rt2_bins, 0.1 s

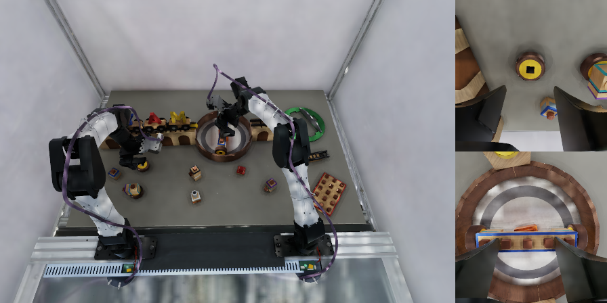R 472 -29 83, 10 67 -73, 99 -12 3, 83. L 326 313 65, -2 -26 -96, -100 4 1, 71. Camera -184 -23 902, 54 -2 -84, -2 -100 2

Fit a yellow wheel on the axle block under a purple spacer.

0 124 122 133 122 127 130 0 128 128 128 128 128 128 38
